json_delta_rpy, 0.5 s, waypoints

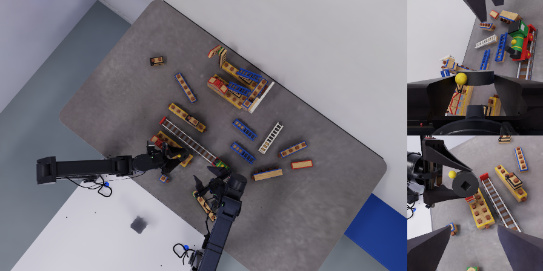R 306 -89 237, 7 78 -63, 90 -32 -29, 63. L 313 17 222, 75 -56 -35, -56 -25 -79, 50. Camera 296 -116 1526, 10 9 -99, 61 -79 -1

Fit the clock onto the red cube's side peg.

{"right": {"position": {"x": 1.3, "y": -8.0, "z": -2.8}, "rotation": {"roll": -1.4, "pitch": -1.7, "yaw": -0.1}}, "left": {"position": {"x": 1.9, "y": 4.3, "z": -0.4}, "rotation": {"roll": 18.3, "pitch": -1.7, "yaw": -11.7}, "grip": 0.08}}
